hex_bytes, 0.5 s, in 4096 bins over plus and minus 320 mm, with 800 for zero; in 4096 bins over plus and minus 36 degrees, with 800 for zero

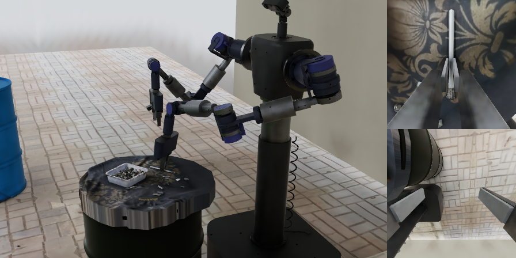R -203 765 2223, 1 100 0, -31 0 95, 90. L -148 873 1851, -15 99 8, 47 0 88, 8. Camera 889, 0 34 94, 100 0 0

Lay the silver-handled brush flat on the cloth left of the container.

80080080080080080001480C8067BC80380180CFFF
